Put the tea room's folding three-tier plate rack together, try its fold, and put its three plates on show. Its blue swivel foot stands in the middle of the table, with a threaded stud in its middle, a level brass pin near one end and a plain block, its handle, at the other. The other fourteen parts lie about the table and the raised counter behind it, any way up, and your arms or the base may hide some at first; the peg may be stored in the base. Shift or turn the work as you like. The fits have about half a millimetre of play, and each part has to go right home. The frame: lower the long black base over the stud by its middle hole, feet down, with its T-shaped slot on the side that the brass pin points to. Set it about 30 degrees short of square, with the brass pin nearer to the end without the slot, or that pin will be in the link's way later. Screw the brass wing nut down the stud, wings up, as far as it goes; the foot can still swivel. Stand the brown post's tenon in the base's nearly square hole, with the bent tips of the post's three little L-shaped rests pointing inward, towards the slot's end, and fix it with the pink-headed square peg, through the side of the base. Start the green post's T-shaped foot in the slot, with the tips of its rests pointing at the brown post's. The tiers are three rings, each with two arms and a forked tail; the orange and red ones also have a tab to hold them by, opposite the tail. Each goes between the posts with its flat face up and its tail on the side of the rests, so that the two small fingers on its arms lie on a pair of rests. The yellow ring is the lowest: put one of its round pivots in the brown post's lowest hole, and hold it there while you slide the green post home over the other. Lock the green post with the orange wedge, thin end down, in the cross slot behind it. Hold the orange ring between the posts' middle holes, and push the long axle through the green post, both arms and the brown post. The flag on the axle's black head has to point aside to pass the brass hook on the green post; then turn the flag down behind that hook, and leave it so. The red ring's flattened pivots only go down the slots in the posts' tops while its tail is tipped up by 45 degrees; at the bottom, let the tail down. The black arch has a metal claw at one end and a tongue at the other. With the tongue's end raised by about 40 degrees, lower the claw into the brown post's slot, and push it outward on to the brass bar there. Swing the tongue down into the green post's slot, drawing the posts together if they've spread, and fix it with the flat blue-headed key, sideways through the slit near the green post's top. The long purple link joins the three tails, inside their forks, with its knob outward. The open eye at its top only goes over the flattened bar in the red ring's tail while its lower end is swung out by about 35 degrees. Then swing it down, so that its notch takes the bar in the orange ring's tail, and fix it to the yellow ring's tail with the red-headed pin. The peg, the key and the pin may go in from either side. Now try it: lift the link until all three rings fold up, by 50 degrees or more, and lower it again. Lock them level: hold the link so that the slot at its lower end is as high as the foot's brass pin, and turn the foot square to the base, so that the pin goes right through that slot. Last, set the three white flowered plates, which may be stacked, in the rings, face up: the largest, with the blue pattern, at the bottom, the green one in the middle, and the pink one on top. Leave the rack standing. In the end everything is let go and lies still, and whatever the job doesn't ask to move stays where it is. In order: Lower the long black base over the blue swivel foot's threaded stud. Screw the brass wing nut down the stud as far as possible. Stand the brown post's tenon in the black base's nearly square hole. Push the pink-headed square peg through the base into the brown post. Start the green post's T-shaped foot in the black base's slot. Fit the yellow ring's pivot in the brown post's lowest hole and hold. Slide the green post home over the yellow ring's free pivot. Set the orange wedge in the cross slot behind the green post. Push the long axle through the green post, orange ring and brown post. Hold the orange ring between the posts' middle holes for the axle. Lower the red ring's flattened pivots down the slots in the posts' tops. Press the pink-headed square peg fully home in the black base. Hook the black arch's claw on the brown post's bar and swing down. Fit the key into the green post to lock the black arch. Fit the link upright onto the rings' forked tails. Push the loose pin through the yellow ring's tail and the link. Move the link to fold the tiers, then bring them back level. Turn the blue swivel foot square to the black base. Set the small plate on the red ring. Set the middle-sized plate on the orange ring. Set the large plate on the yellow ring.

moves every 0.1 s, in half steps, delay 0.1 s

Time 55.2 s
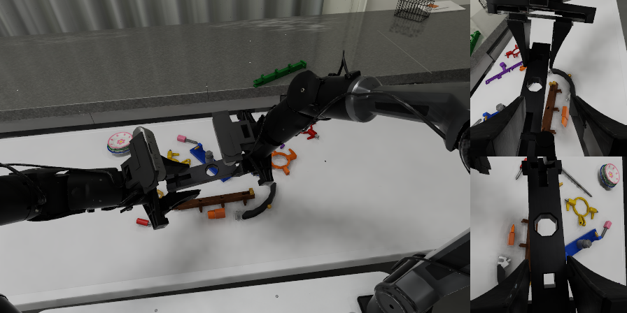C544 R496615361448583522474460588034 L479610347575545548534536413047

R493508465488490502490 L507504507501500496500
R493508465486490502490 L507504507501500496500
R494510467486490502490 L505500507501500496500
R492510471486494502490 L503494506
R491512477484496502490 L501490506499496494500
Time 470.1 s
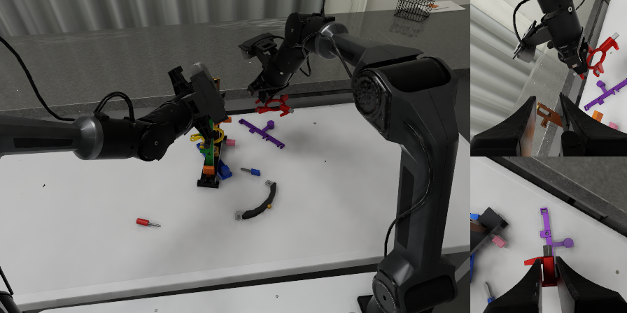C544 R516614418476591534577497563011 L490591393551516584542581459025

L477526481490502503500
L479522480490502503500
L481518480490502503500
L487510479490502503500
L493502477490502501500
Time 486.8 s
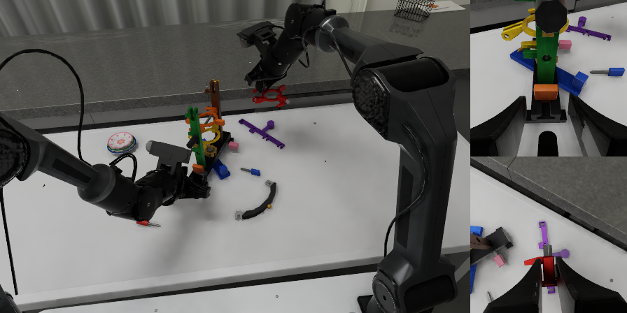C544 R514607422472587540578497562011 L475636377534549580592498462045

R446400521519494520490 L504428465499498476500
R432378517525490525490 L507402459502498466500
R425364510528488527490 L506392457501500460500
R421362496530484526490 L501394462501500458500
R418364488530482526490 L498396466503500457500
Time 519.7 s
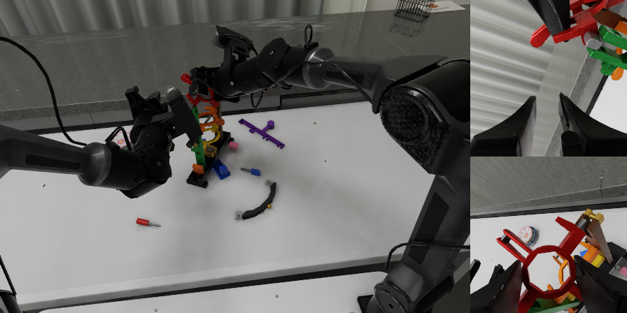C544 R481596400434558547575553539048 L459595392498509600533594493025

R500488500
R500490500
R498494500
R498496500
hold
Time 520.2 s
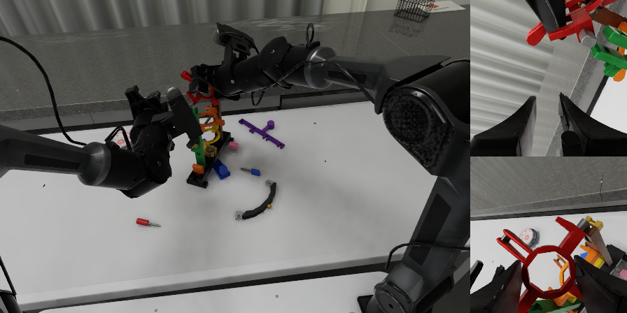C544 R481595400434557548575554539048 L459595392498508600533594493025

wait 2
R500498500
R502500500
hold
R502498500
hold
R504500499
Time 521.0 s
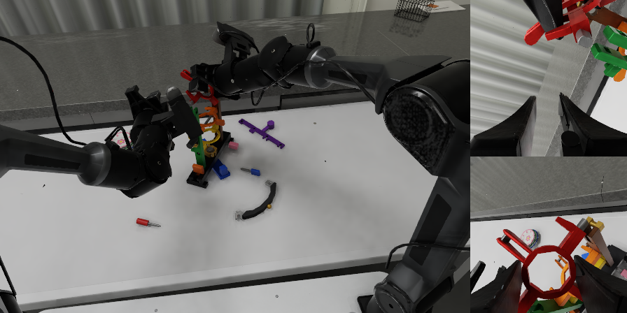C544 R481595400433557548574554539048 L459595392498508600533594493025

R504502501
hold
R504502501
R504502499
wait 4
R498504498
R498504496
R498504496
R498502496
R496500497
R496500497
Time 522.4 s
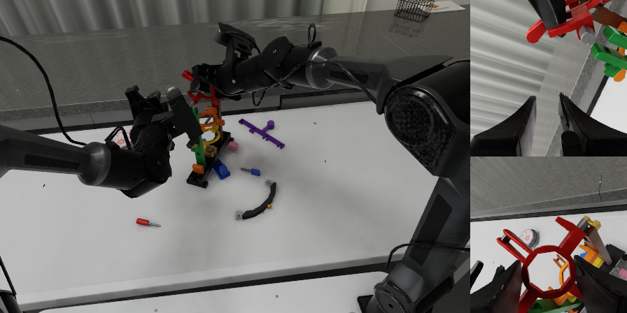C544 R481595400434557548575554538048 L459595392498508600533594493025

R496502497
R496504499
R498504500
R498504500
R498504500
R496504502
R496506502
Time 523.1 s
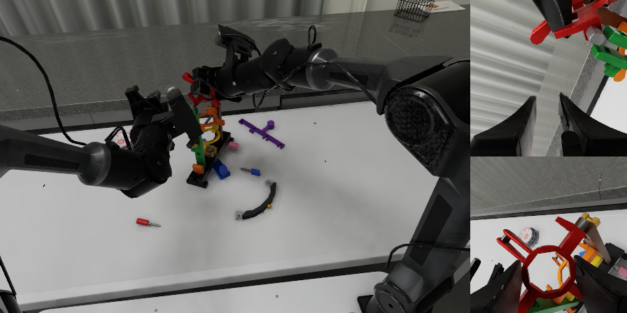C544 R481596399434558548575554539048 L459595392498508600533594493025

R496510502
R498514502
R498516502
R496514502
R496512501
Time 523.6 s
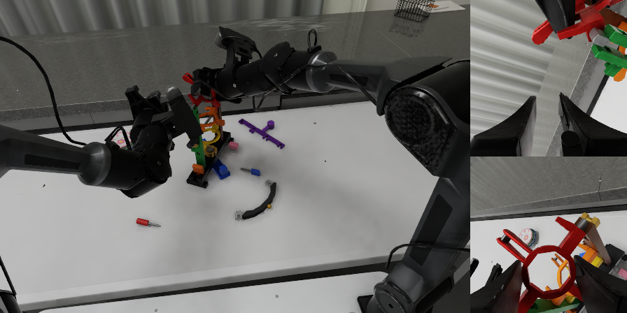C544 R482597399433556549574554539048 L459595392498508600533594493025

R496512501
R496512501
R496510501
R496512501
R496510501
R498510500
R498508500
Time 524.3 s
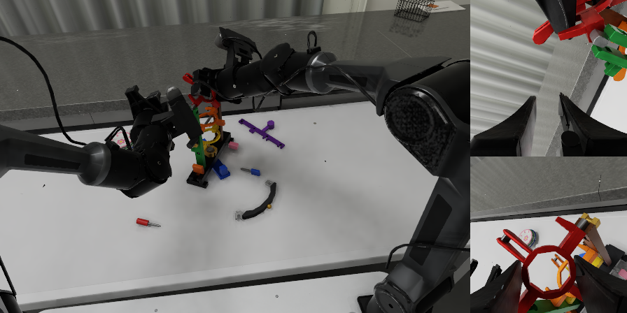C544 R481597400433556549574554539048 L459595392498508600533594493025

R498504500
hold
hold
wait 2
R500508500
R500516500
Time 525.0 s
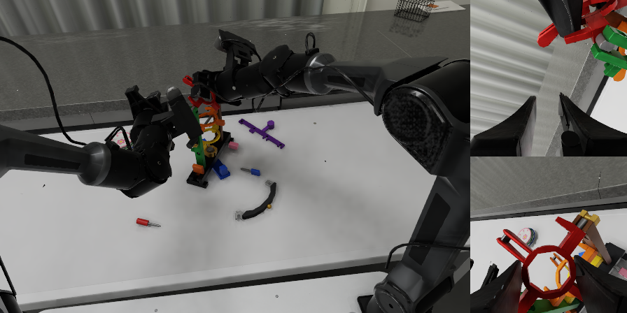C544 R481598400434557548575554539048 L459595392498508600533594493025

R500520498
R500518498
R500518498
R500518498
R498520498
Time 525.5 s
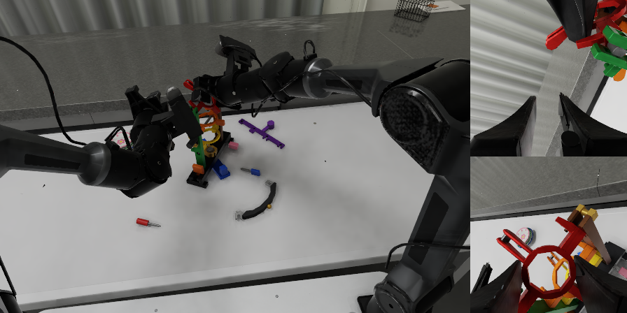C544 R481601400434556549575554538048 L459595392498508600533594493025

R498520498
R498514496
R499508496
R499504494
R497504494
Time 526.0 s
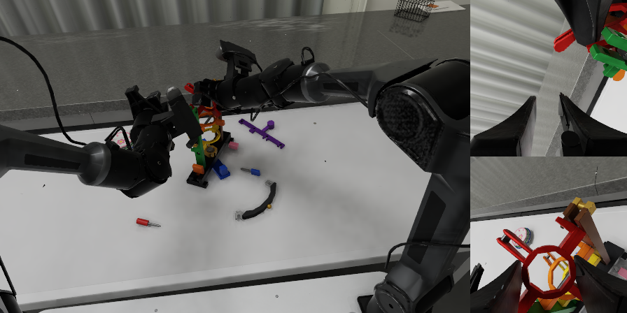C544 R481603400434556550575554538048 L459595392498508600533594493025

R497504494
R499504494
R499504494
R497504494
R497504494
R499504496
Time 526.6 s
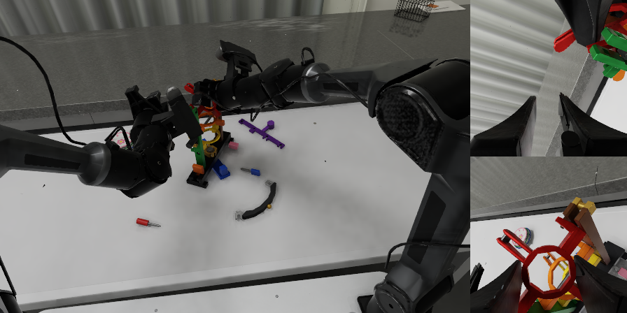C544 R481603400434556550575554538048 L459595392498508600533594493025

R499504496
R499502496
R498502496
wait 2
R500502498494500487490
R498500498489500475490
R498500500486500468490
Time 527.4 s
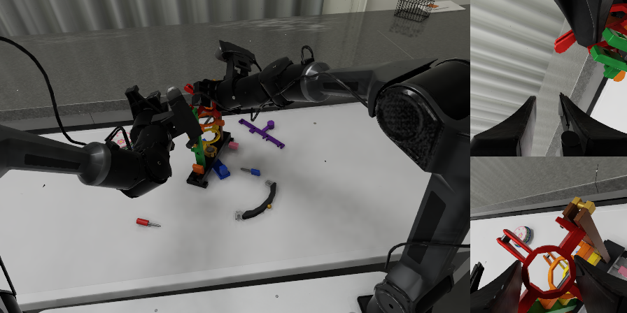C544 R481603400435559548576553538048 L459595392498508600533594493025

R499500504487502465490
R501502506487504465490
R499502506488504467490
R499502506488504467490
R499502506490504467490
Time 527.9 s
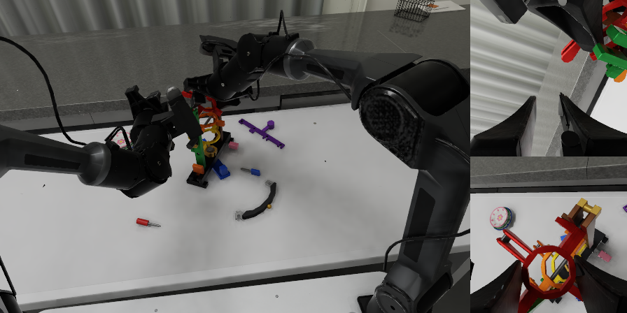C544 R481604398452579539587536535048 L459595392498508600533594493025

R499502506490504467490
R499502506490504467490
R499502506493504479490
R501502506499504490490
R499502508
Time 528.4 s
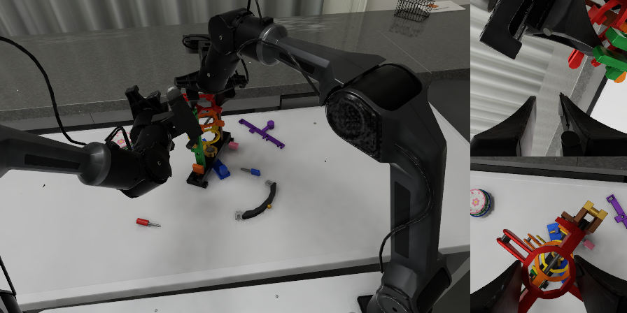C544 R481604398470590532593519532048 L459595392498508600533594493025

R499502508
R499500506
R497500506
R497500506
R497500506
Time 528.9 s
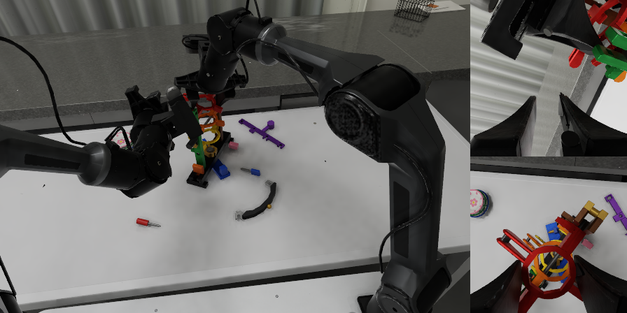C544 R482604398471590532593519532048 L459595392498508600533594493025

R499500504
hold
hold
hold
hold
hold
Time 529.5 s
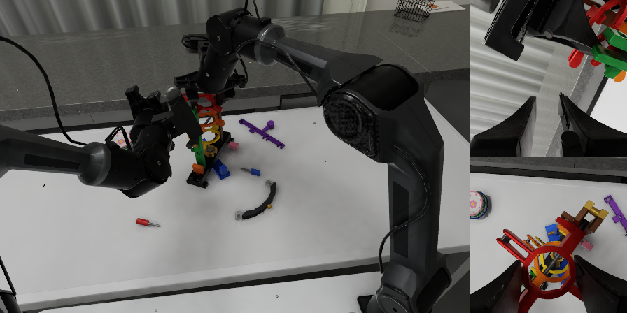C544 R481604399471590533593519531048 L459595392498508600533594493025

hold
R500500500500500500514
R500500500500498500512
R500500500500498500509
R500492500
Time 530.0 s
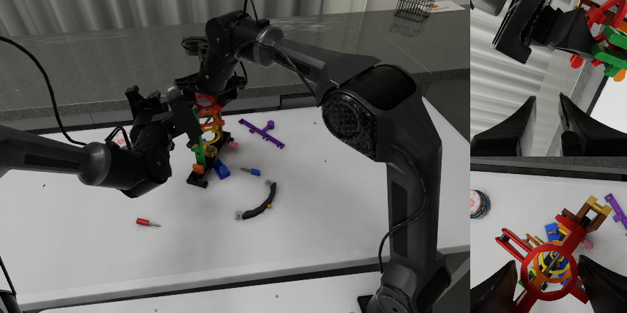C544 R481605399472590532593518531059 L459595392498508600533594493025

R500488502
R500488502
R500488500
R500490500
R505476495
R509462491
R516448484500502502500
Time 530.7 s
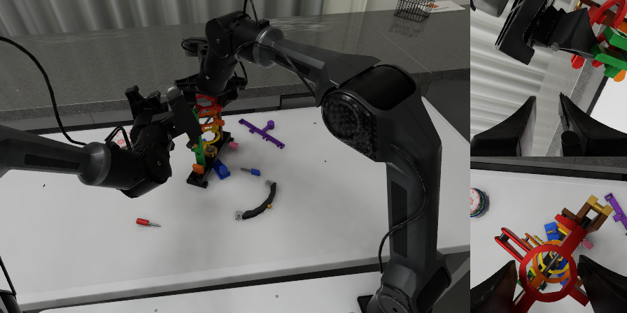C544 R482605399472591532593518532059 L459595392498508600533594493025

R520438481499504504500
R526454486493512509500
R531472494488522514500
R534490502484528518500
R534502502482530518500
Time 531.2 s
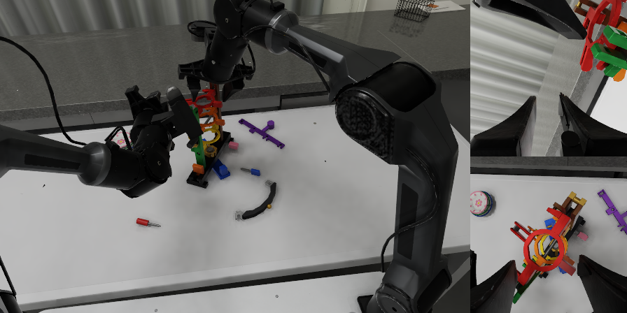C544 R486596396469590530594524524059 L459595392498508600533594493025

R533508502480528517500
R531508504482528518500
R529506504482528518500
R527506503482528518500
R525506503482530518500
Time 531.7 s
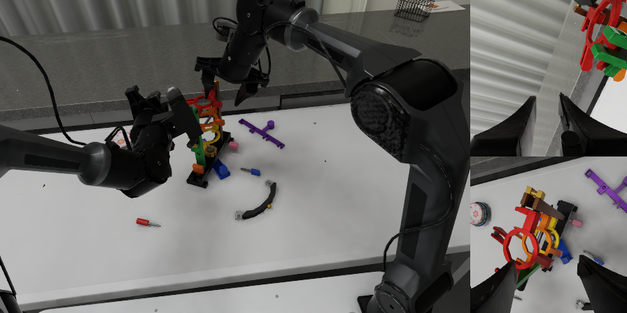C544 R493598396465590525594535502059 L459595392498508600533594493025

R527506503482530520500
R527506505482530520500
R527506505482530520500
R525506505482530520500
R523508503482530520500
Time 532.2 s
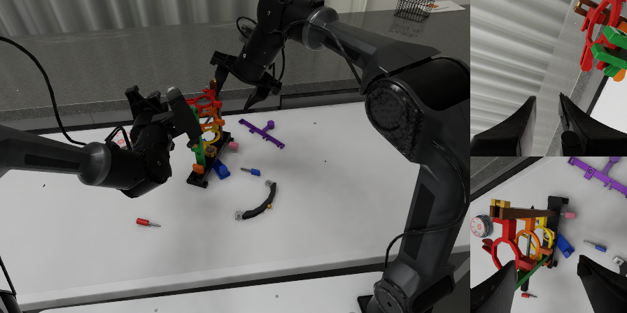C544 R498599396461589523588544482059 L459595392498508600533594493025

R523510503480530521500
R521510503480530521500
R520510501480530521500
R518510502480530521500
R516512502480530521500 L474494501497500492500
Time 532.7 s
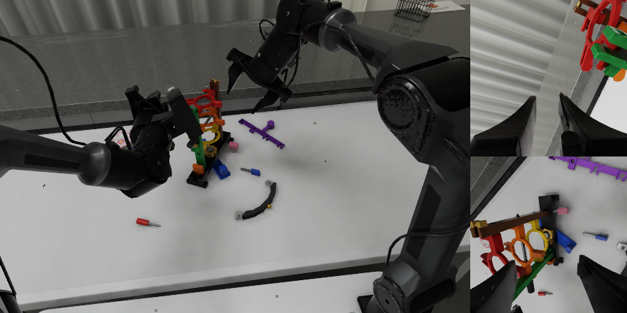C544 R504601396455586521576550458059 L459595392498508600533594493025

R514512502480530521500 L446488505494498485500
R512514502480528521500 L428488503493498477500
R510514503480528521500 L427490497491500475500
R508516503481528523500 L428496487488502473500
R508518503479528523500 L425498481486502472500
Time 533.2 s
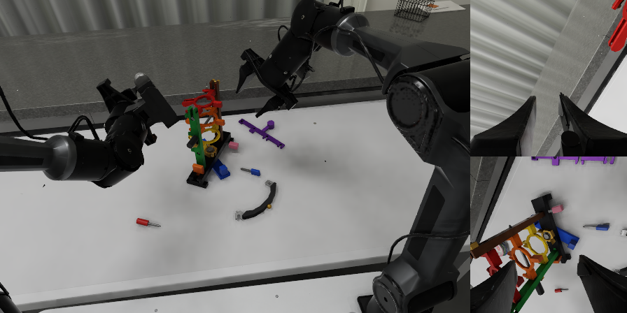C544 R507602396450584522562552441059 L447591393497512599546588490025

R504516503482522518500 L443502483489502479500
R504518503480524519500 L446506475487500477500
R504522503479526521500 L441510467484500474500
R504522503479524521500 L448512468484500474500
R503528506477528523500 L450518458482498470500
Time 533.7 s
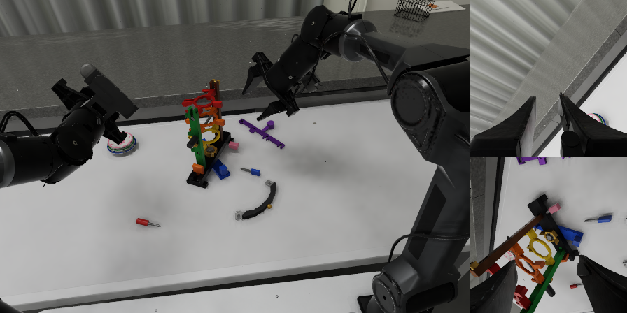C544 R509605397445580522546551427059 L433589388499519598562577486025

R501532506473530526500 L449524448478498469500
R499532504477526521500 L462526457479498475500
R497540508475526521500 L467534450476496471500
R495550511469530524500 L470538439472494467500
R495544509472524520500 L478538452476496473500
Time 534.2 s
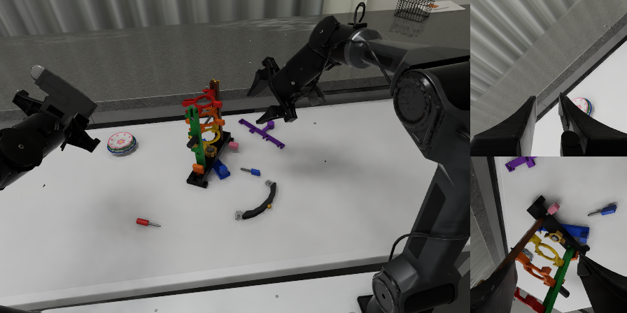C544 R510608398440576524526548416059 L424589377502529596576562480025

R493554507471526522500 L483542450472494471500
R491562509467530524500 L487546443467490466500
R489580511463536525500 L488550435461486461500
R487590510459538525500 L491552433458482459500
R487596508459538525500 L494544438459478461500
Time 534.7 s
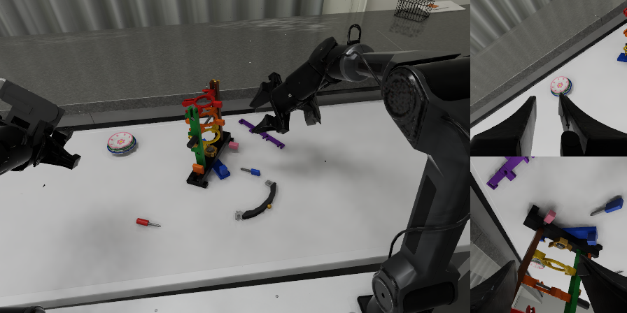C544 R509619401436573525503535407059 L419593364503544590587543476025

R489596506459538524500 L499532446461476463500
R490568501468526518500 L502524467470482472500
R492560497470524516500 L505520475473482475500
R491556493472522516500 L508518481475484475500
R491558489470522516500 L508516481475482475500
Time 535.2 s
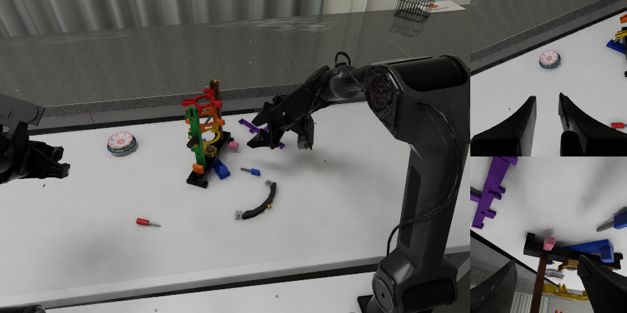C544 R509633404436571528479518404059 L417595353499561580596522484025

R490548487474516514500 L510516487479488480500
R484538488477512513500 L511514493482490482500
R478532489481510511500 L514512496482490484500
R474528489481508511500 L516512498482490484500
R472526487481508511500 L514514500482492486500
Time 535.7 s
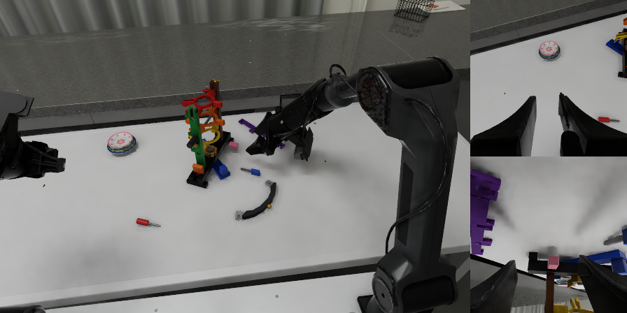C544 R509640405437572529468511406059 L418593350498566575599514491025

R470522488483506510500 L512516500482492486500
R471518492485504512500 L514516500482494486500
R471516492485504512500 L514516500482494486500
R473512491487504512500 L512520500482494488500
R477508491487502510500 L513524504485496492500
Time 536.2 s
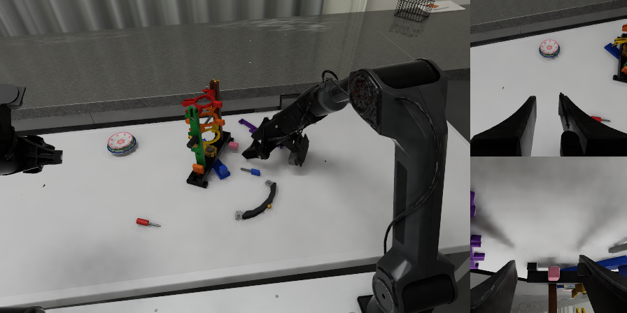C544 R506644405438573529464506407059 L418590349498568574600508495025

R480504488489500509500 L511526507485498494500
R482502488489500509500 L511526507487500494500
R484502486491498509500 L509526507487500494500
R484502486491498509500 L509526507487500494500
R484502486491496507500 L509522505489500495500
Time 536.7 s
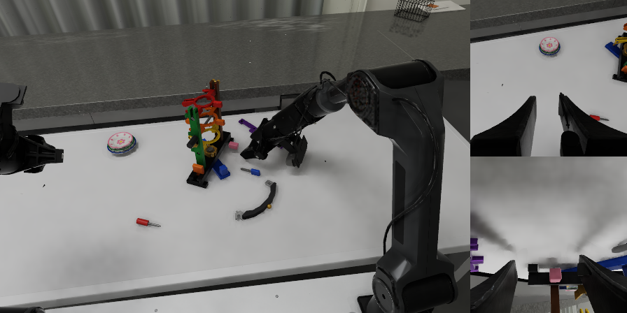C544 R505644405437572529462504408059 L419591349497569572600508496025

R489500489495496505500 L506512503494500497500
R491500493 L504506501
R496500497 L504502499
hold
hold
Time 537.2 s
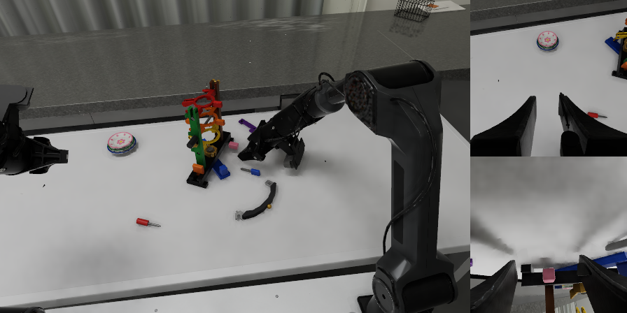C544 R504645404435571526463501407059 L419594349498572569600506496025

hold
hold
R500500500500500500460
R500500500500500500460
R500500500500500500460
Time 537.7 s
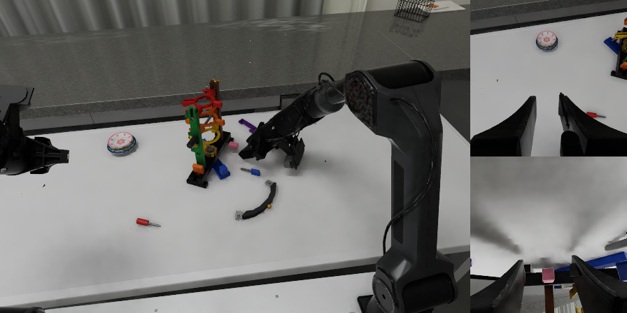C544 R504645404435571526463501407034 L420594349499572569600506496025

R500500500500500500476
R500500500500500500493
hold
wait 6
R490500501
R482500504
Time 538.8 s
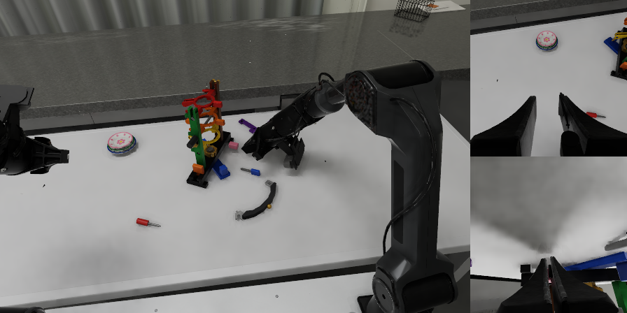C544 R503645404435571526464501407000 L420594349499572569600506496025

R482498504
R485500506498504500500
R487500506
R487502508
R489502507
